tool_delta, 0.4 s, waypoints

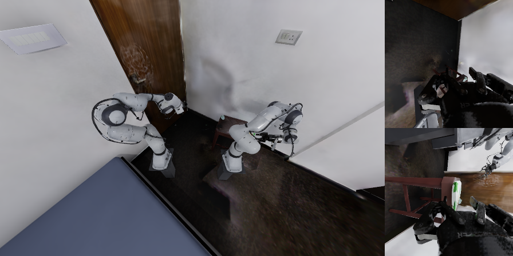R 675 999 656, -91 27 32, -25 -96 10, 72. L -90 772 843, 29 84 47, 44 -55 71, 65. Camera 1114, -2 79 62, 100 2 0

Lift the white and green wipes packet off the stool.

R495493549473500500476 L500500500500500500501
